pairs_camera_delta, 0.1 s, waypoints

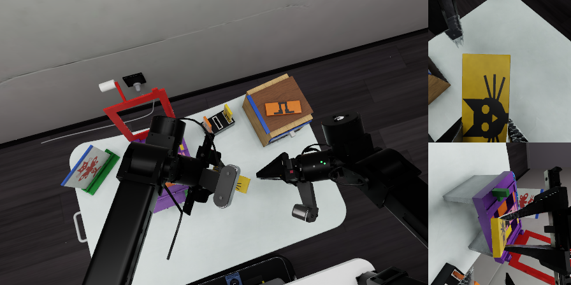R 107 69 588, -86 21 46, -51 -22 -83, 23. L 21 79 616, 70 22 67, -30 95 0, 34. Camera 807, 1 -23 -97

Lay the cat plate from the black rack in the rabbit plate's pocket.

R: position x=+40 y=-63 z=+36 rotation rx=-21.1 ry=+27.5 rz=+20.5 grip=+17 | L: position x=-20 y=+0 z=+0 rotation rx=-0.5 ry=-4.8 rz=-2.2 grip=-12
